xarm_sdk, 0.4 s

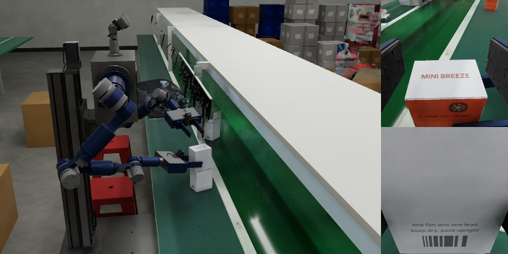R 336 -153 140, 92 33 -21, 34 -94 0, 63. L 342 -105 261, 32 -91 -27, -94 -33 -1, 60. Camera 84 -1768 902, 13 93 -34, 99 -14 0
right.set_servo_cartesian([335.9, -153.3, 140.2, -179.9, -77.9, 19.8])
right.set_gripper_position(618)
left.set_servo_cartesian([342.4, -105.1, 261.3, -178.7, -74.6, -71.7])
left.set_gripper_position(591)

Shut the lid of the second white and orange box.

right.set_servo_cartesian([336.1, -153.6, 140.3, -179.9, -77.9, 19.8])
right.set_gripper_position(849)
left.set_servo_cartesian([339.4, -97.6, 270.7, -179.5, -74.3, -71.0])
left.set_gripper_position(598)
